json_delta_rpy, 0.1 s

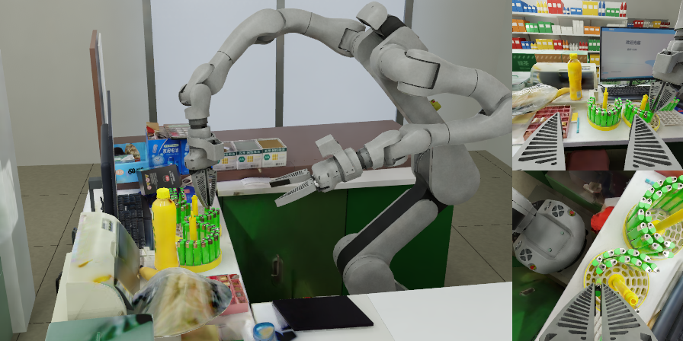R 523 21 93, -7 12 -99, 83 56 1, 9. L 340 249 210, 93 -2 -36, -2 -100 1, 118. Camera 567 1780 839, -10 -93 -34, -99 11 0

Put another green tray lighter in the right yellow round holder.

{"right": {"grip": 0.20}}
